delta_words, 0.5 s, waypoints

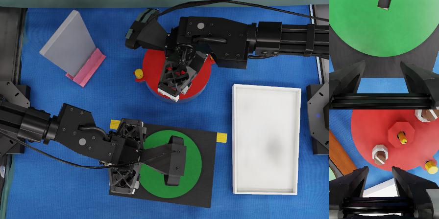R 33 641 218, 1 100 0, 50 0 87, 36. L -87 687 36, 1 100 0, -12 0 -99, 54. Camera 792, -2 98 21, 100 2 0

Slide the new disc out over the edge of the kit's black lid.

R right 0 tipaway 0 close 1 L left 5 down 8 tipleft 1 open 1
